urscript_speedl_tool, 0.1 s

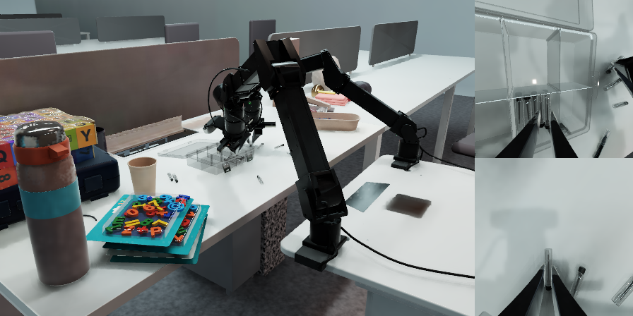R 47 452 1350, 1 93 37, 100 0 -2, 8. L -3 430 1191, 3 89 45, 59 -38 72, 13. Camera 465, 0 36 93, 100 0 0

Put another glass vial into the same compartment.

speedl(in_tool([0.000, 0.000, 0.000, 0.00, 0.00, 0.00]), a=5) # right
rq_move(246) # right
speedl(in_tool([0.020, 0.035, -0.089, 0.00, 0.00, 0.00]), a=5) # left
rq_move(215) # left
